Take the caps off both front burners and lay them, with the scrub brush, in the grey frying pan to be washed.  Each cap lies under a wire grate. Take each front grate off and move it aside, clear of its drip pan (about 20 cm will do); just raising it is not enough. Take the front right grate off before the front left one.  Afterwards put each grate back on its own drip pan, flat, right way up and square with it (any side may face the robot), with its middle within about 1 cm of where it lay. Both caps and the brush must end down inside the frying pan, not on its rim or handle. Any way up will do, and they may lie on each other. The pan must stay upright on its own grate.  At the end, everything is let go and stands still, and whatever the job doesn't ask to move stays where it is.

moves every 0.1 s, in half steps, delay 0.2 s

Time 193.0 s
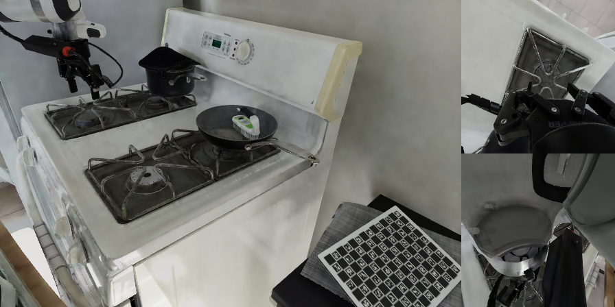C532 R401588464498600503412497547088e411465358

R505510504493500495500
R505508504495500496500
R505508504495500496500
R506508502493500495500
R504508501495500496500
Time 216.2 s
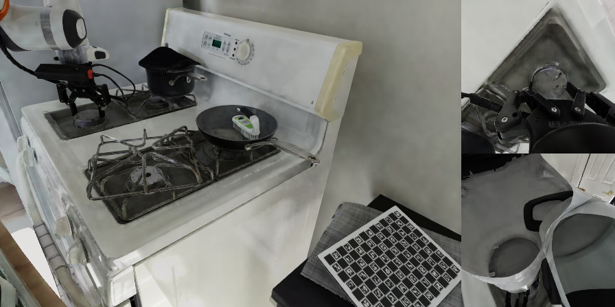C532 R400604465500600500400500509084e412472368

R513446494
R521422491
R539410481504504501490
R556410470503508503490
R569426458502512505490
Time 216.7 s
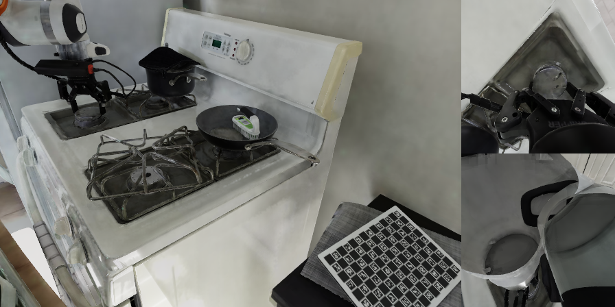C532 R402599465502600499401502510084e412470365

R577446448502514507490
R579460442502514507490
R577468441502514507490
R576468441502514505490
R573466442504514506490
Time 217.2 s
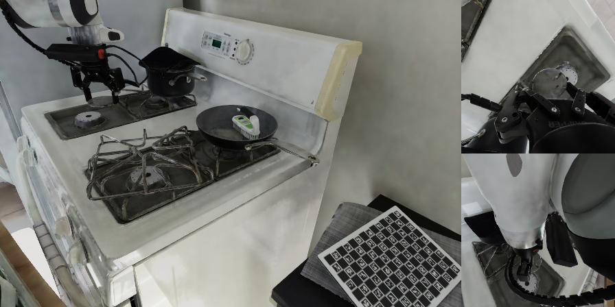C532 R418590459503600498402503521084e414464357

R572464444504514506490
R572464444504514506490
R573464446504514506490
R573466446504514506490
R572466446504514506490
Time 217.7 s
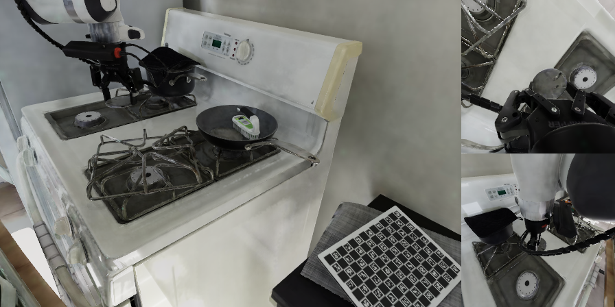C532 R434586451503600498406504533084e416461350

R572468446504514506490
R571468447506512507490
R571468447506512507490
R570468449506514507490
R570466449504514506490
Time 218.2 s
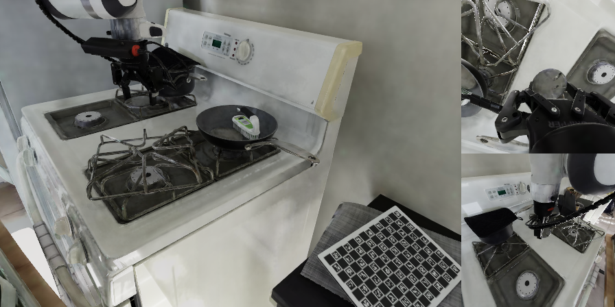C532 R450583443503600498410504543084e418459345

R569468451504514506490
R569468451506514507490
R571470454506518507490
R571472454506520507490
R572474456506516507490
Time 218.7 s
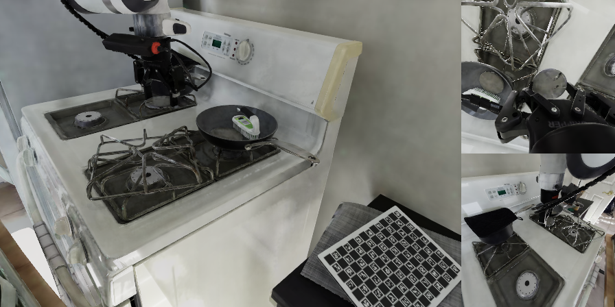C532 R467579435503600497416504554084e419458341

R572476461506514507490
R573478463507512505490
R575478466507510505490
R576482467507510505490
R578484469506510507490
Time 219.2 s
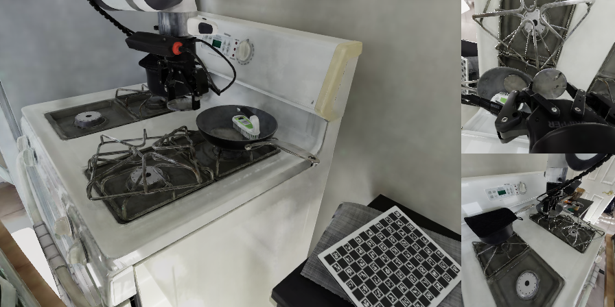C532 R482577426502600497424504564084e422458339

R579488472506512507490
R580492474506512507490
R579510478507512505490
R570524484507510505490
R549526495507506505490
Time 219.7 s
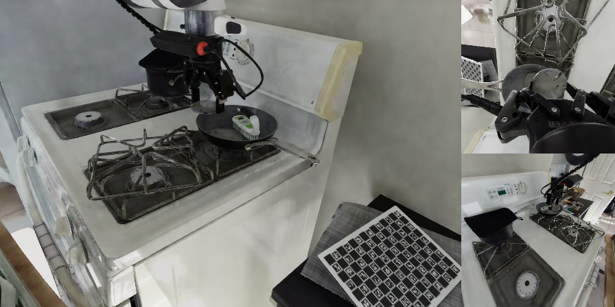C532 R498575418502600497431504572084e425458338

R530536507507502505490
R516540514509498503490
R510540519509496503490
R510538519510496502490
R508532518510496502490
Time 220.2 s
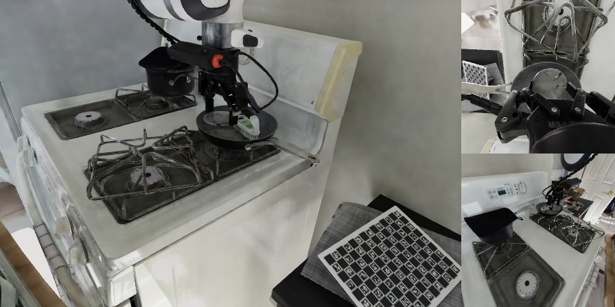C532 R503582415500600495434504575084e429460341

R509526516511496500490
R507522515511496500490
R507520515513496500490
R505520515512496502490
R504520512510496502490
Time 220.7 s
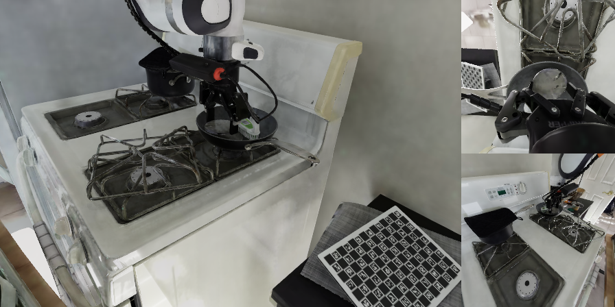C532 R504587416500600495434504575084e431462344

R504514512510498502490
R504510512511498500490
R504504512511498500490
R504500512511498500490
R505500510511498500490
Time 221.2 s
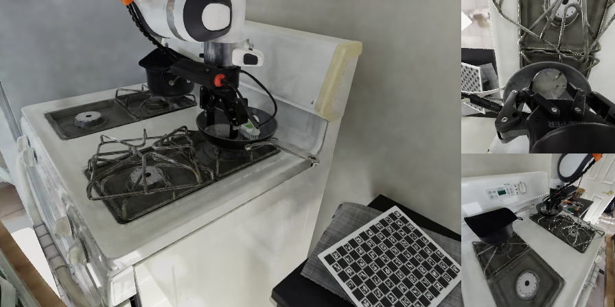C532 R504590416500600495434504575084e432463345

R505500510511498500514
R502500507510496502505
R499502504506496502505
R496500500
R494500500
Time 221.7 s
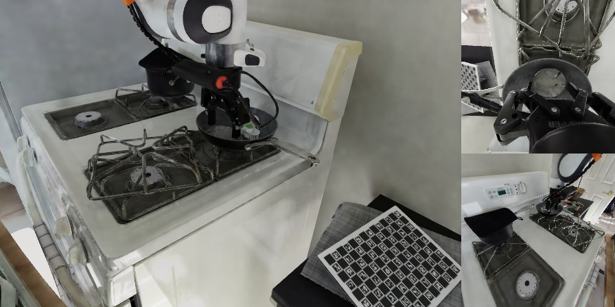C532 R505590417500600499433501574088e432463345

R493500502
R496498500
hold
hold
R501498498
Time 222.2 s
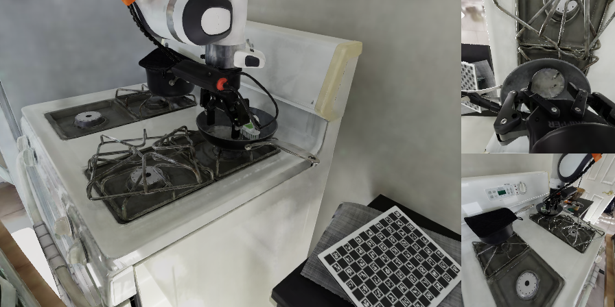C532 R504590417500600499432500574088e432463345

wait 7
R499486497
R499472497
R499444497
R497420497
R484412486
R472410477497502501500
R450440462497504501500
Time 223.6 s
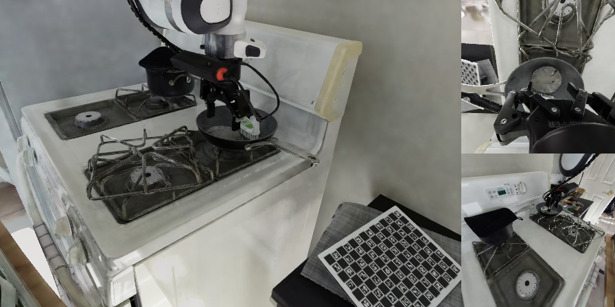C532 R504581417500600501433499574088e429460341

R432468449497506501500
R416494439496508500500
R411506435496510500500
R412508437496510499500
R415506441498510495500
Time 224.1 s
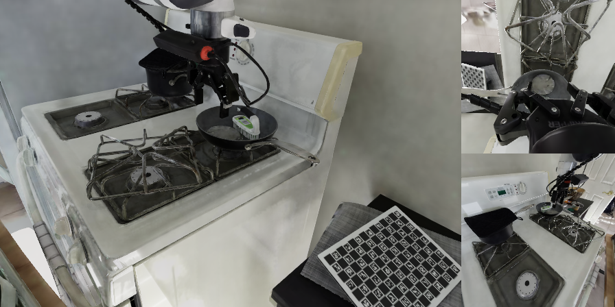C532 R494574410498600501433498575088e421456331

R419504442498510493500
R419504442498510493500
R422502441499508491500
R425502442501508492500
R449498460501508492500
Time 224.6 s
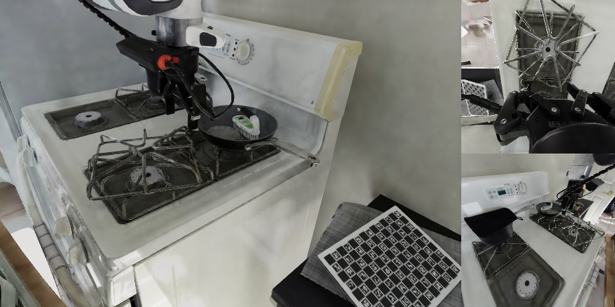C532 R478577399496600499436498577088e412453321

R456498464501508492500
R462496471501506492500
R463498473500506494500
R469498480500506494500
R475500486500506494500
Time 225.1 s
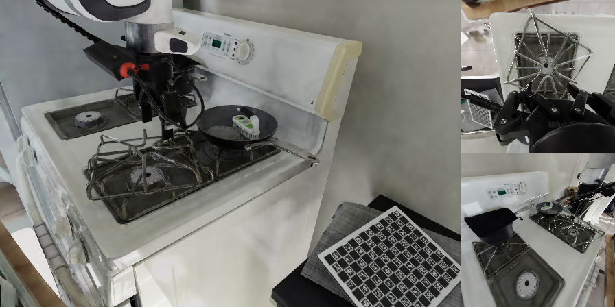C532 R468578391497600500438498578088e404453311

R482502491500506494500
R485504494500506494500
R489504496500506494500
R490504498500504494500
R495506502500504494500
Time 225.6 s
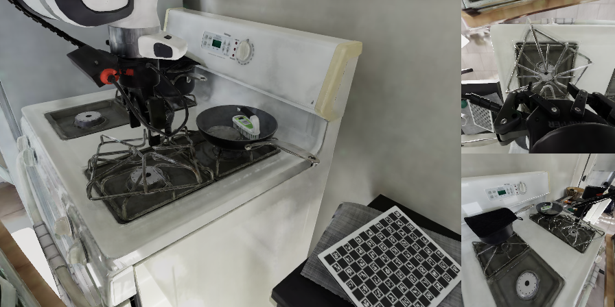C532 R463579388497600500439498579088e400454307

R498508506500504494500
R501506509500504494500
R503502510500504494500
R505500510500504494500
R505498510500504496500
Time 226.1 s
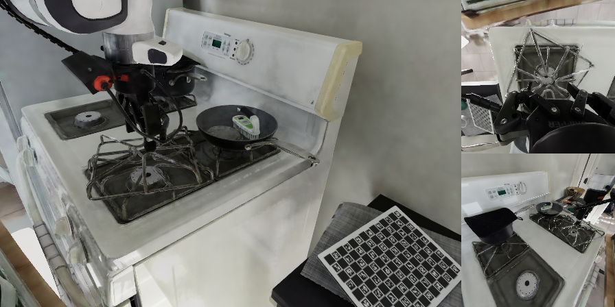C532 R462581387498600500439498579088e400454307

R505496510500504496500
R507496511500504496500
R505496508
R506496507
R505496504
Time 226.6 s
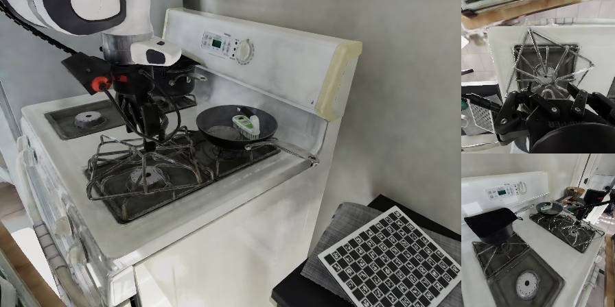C532 R462581387499600500440499580088e400454307

R506498502
R506498502
hold
hold
hold
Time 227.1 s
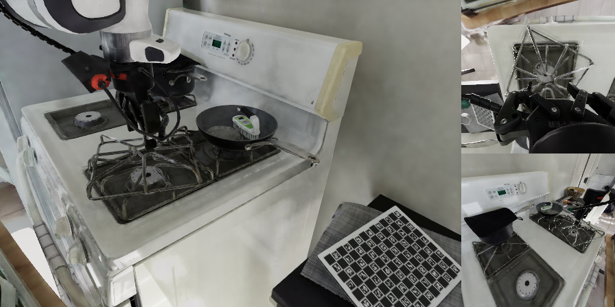C532 R462581388500600500441500581088e400454306

hold
hold
hold
hold
hold
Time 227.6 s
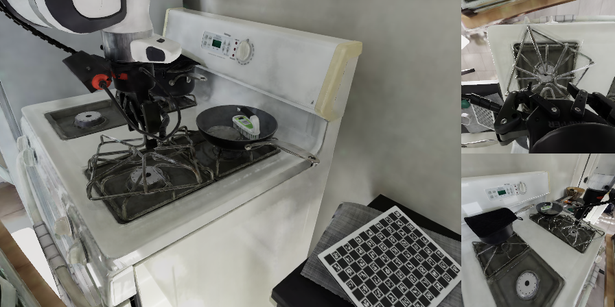C532 R462581388500600500441500581088e400454307

hold
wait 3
R500508500
R502518501
R502530501
R503534503
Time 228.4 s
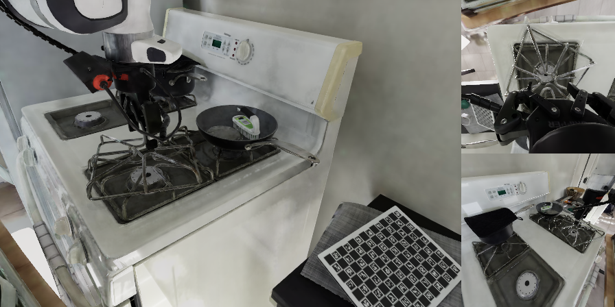C532 R462581388500600500441500581088e401454308

R505534504
R503532503
R502530501
R502528501
R500522500
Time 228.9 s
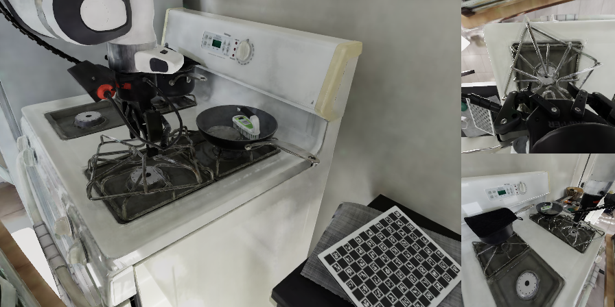C532 R463586388499600499441500581088e404453311

R500520500
R501520498
R501516498
R499512497
R499508497
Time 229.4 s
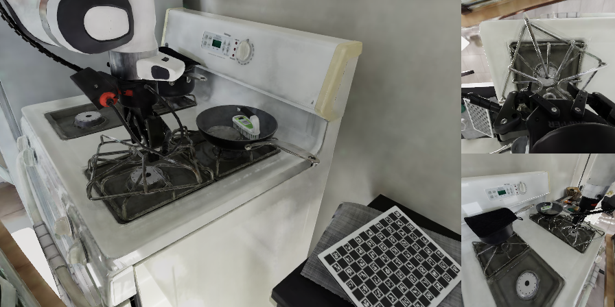C532 R463589388498600498441500581088e406453314

R501506498
R500506500
R500506500
R499504497
R499502497
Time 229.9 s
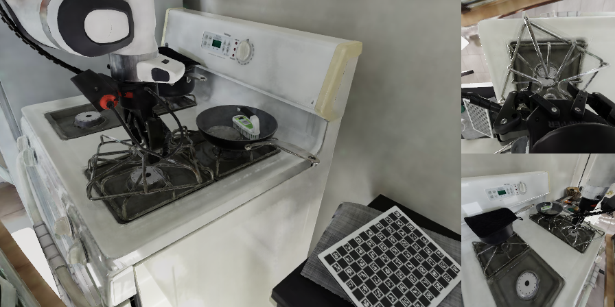C532 R463590388499600499441500581088e406453314

hold
hold
hold
hold
hold
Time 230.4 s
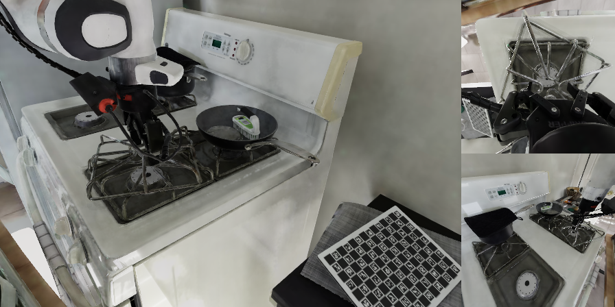C532 R463590388500600500441500580088e406453314

hold
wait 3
R499500497498500499462
R499500497498500499462
R499502497498500499465
R499500497500500500475
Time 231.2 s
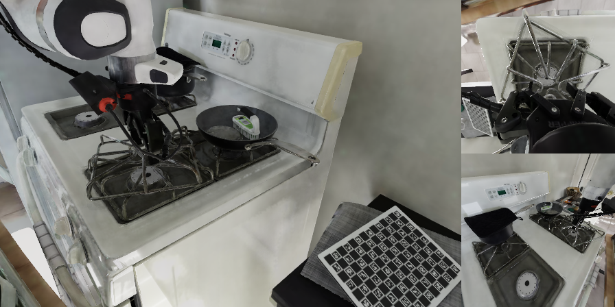C532 R463590388500600500440500580076e405453313

R500500500500500500484
R500500500500500500484
R500500500500500500484
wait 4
R500488500
R500476500
R489458513500498500490
R478442526500496500490
R462444550500492500490
R450452571500490500490
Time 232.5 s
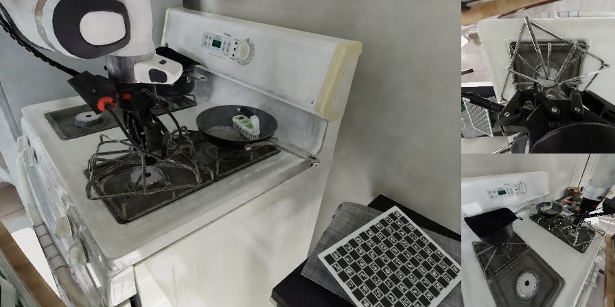C532 R462589388500600499440500580066e405453313

R441464585502492501490
R434476591501492503490
R433482594500494504490
R435486595500494504490
R434488597500494506490
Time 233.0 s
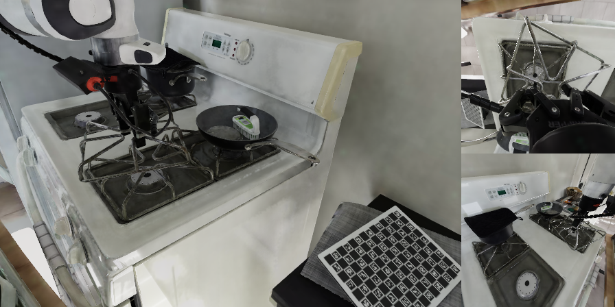C532 R453584398502600500432502574066e403453312

R433490599500494506490
R433490599500494506490
R433492601500494506490
R431492600500494506490
R429492599500494506490
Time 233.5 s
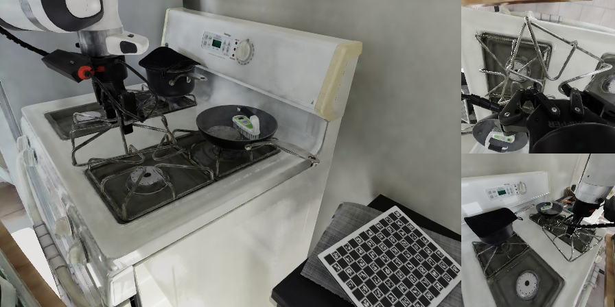C532 R442584411503600500427502568066e405453319

R429492599498494506490
R429492599498494506490
R429492599498494506490
R429492597498494506490
R430494596497494503490
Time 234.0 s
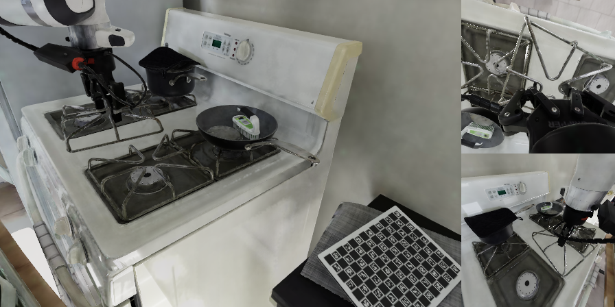C532 R431584425502600501422501562066e407454327

R432494596497494503490
R432494596497494503490
R432494596497492503490
R432496596497492501490
R432496596497492501490
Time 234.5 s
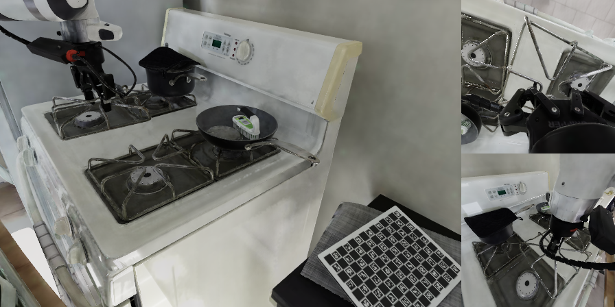C532 R420583439500600501418500557066e409456337

R430496596497492501490
R431496594497492501490
R431500594496492500490
R433504593495490502490
R449506573497494503490
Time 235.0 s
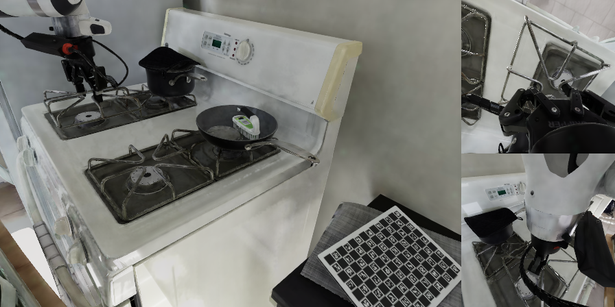C532 R409583452501600501413500550066e411459347

R462520563
R473532550
R476536542
R478530537
R481526534
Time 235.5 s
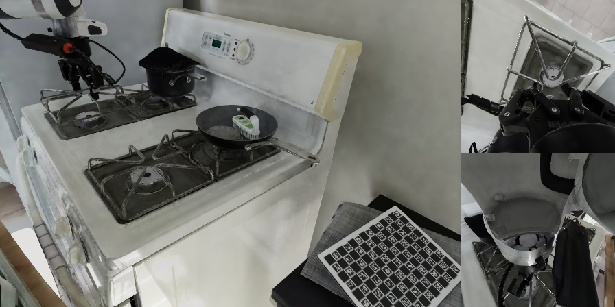C532 R404587460500600500411500546066e412463355

R484522530
R487518529
R488518527
R488518527
R490518528
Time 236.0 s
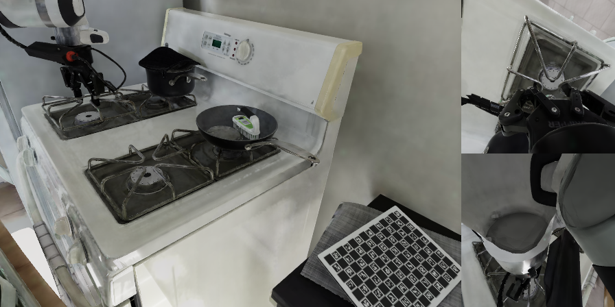C532 R403592461500600498411500545066e413466360

R490518528
R490512526
R490508526
R490502526
R488500526
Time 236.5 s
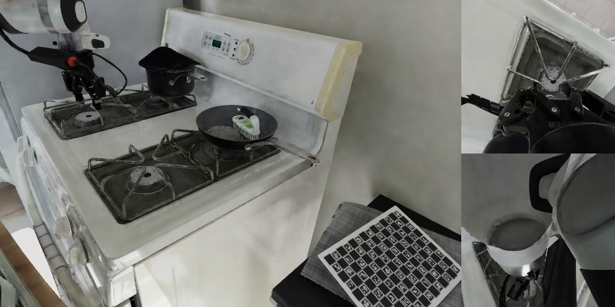C532 R403595461499600498411500545066e414467361

R488498526
R489500524
R490500520
R493502514
R497502507
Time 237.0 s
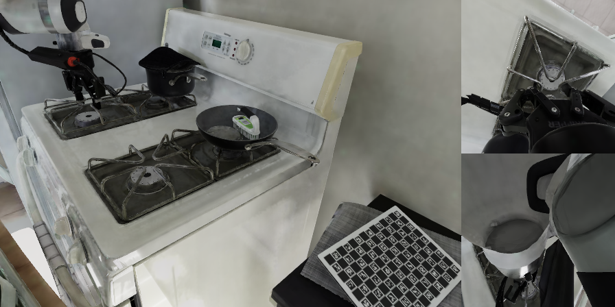C532 R402595464499600500412500547066e414468362

hold
hold
hold
hold
hold
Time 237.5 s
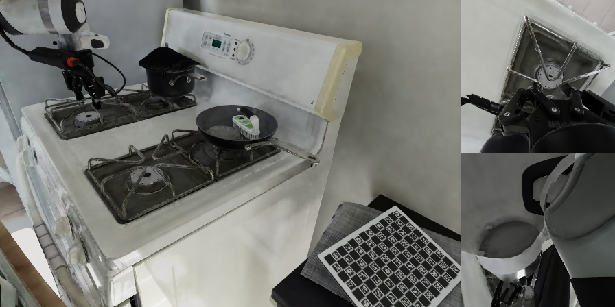C532 R402595465499600500412500547066e413469363

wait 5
R501506498
R501512498
R501520498
R501526498
R503528499
R503528499
R503528499
R503520499
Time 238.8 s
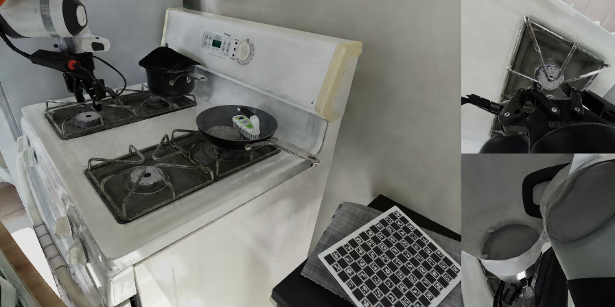C532 R402598465500600500412500547066e414469364

R503516499
R503516499498502499514
R503516499498502499505
R503516499498502499505
R503512499
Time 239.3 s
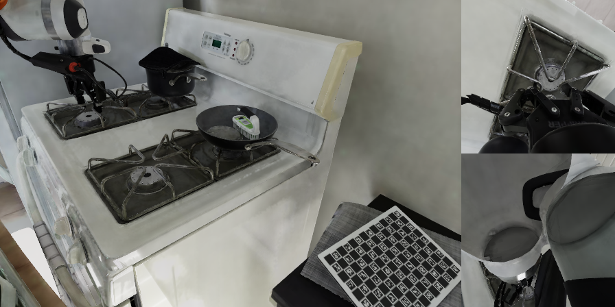C532 R402599465500600500412500547075e414470365

R502512501
R502512501
R500512500
R500510500
R502510501
